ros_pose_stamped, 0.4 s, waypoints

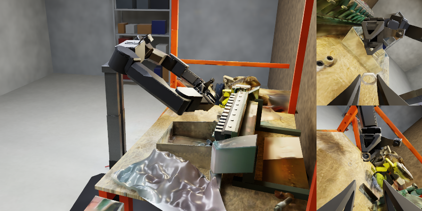R 547 107 197, -7 99 -13, 72 14 68, 43. L 525 203 189, 6 -99 -14, -71 -14 69, 26. Base. Camera 532 -1683 797, -15 93 -34, 99 16 0
right_pose: {position: {x: 0.5473, y: 0.1071, z: 0.1971}, orientation: {x: -0.272, y: -0.702, z: -0.596, w: 0.280}}
right_gripper: {position: 0.0430}
left_pose: {position: {x: 0.5247, y: 0.2035, z: 0.1890}, orientation: {x: 0.703, y: -0.274, z: 0.272, w: 0.597}}
left_gripper: {position: 0.0256}
base: {forward: 0.0000, left: 0.0000, turn_left: 0.000}

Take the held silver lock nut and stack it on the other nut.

right_pose: {position: {x: 0.5186, y: 0.0134, z: 0.1973}, orientation: {x: -0.356, y: -0.802, z: -0.434, w: 0.204}}
right_gripper: {position: 0.0439}
left_pose: {position: {x: 0.5270, y: 0.2583, z: 0.1541}, orientation: {x: 0.803, y: -0.364, z: 0.197, w: 0.428}}
left_gripper: {position: 0.0000}
